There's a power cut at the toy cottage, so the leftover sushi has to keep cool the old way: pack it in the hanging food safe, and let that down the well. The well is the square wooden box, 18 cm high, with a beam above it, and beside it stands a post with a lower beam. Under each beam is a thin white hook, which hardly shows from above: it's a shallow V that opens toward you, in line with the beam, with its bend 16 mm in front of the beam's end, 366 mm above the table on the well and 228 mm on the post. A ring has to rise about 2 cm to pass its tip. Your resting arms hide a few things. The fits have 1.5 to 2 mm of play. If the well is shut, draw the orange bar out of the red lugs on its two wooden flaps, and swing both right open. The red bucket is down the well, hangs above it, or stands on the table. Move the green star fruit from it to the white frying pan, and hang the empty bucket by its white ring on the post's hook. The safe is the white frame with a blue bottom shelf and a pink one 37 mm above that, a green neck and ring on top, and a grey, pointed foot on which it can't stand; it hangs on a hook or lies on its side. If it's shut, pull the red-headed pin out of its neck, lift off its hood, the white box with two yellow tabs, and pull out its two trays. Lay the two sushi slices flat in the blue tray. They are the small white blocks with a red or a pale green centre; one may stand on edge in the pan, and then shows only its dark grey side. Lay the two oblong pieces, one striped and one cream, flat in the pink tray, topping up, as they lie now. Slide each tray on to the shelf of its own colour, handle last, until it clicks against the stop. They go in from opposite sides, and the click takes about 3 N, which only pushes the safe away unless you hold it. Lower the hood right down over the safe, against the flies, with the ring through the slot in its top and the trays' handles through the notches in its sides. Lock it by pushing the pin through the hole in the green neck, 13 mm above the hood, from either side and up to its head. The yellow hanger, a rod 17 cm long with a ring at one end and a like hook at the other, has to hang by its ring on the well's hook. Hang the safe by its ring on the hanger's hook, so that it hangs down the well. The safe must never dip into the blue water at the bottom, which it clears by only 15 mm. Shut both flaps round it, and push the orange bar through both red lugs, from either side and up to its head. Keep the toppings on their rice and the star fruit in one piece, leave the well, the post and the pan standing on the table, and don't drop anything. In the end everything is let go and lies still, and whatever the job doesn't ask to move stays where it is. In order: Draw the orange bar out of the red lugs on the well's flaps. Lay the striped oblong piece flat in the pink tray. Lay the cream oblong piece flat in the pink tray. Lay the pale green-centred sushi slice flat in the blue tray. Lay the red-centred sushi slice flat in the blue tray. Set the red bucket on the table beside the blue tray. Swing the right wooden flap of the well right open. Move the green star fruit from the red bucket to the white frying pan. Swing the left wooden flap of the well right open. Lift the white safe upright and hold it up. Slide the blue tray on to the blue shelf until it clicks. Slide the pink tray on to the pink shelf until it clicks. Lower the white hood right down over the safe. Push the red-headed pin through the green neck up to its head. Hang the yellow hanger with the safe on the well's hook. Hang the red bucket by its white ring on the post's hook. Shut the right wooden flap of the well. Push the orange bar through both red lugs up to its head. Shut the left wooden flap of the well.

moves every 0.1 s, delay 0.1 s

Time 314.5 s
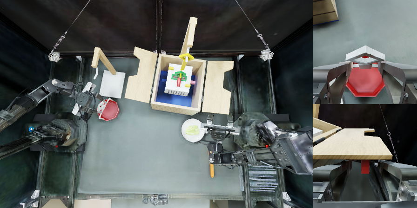C580 R567675279516499599408535516043 L436692278564571471541499591039

L500501498
L500501498
L500502497
L500502497
L500502497
